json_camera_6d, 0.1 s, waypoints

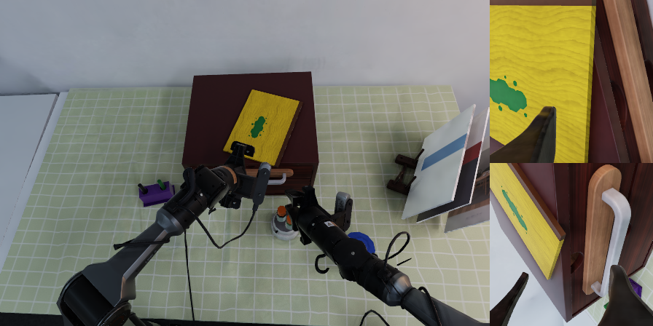R 108 87 787, -39 -39 83, 5 89 45, 34. L -1 23 813, 33 -10 94, -25 95 19, 99. Camera 945, -8 -48 -88
{"right": {"position": [0.108, 0.087, 0.787], "rotation": [0.919, -0.212, 0.331, 0.046, 0.894, 0.446], "gripper": 0.034}, "left": {"position": [-0.001, 0.023, 0.813], "rotation": [0.910, 0.294, -0.293, -0.247, 0.951, 0.187], "gripper": 0.099}}

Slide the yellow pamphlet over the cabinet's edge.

{"right": {"position": [0.104, 0.085, 0.789], "rotation": [0.914, -0.221, 0.340, 0.053, 0.895, 0.442], "gripper": 0.034}, "left": {"position": [0.011, 0.009, 0.822], "rotation": [0.924, 0.281, -0.258, -0.257, 0.958, 0.125], "gripper": 0.100}}
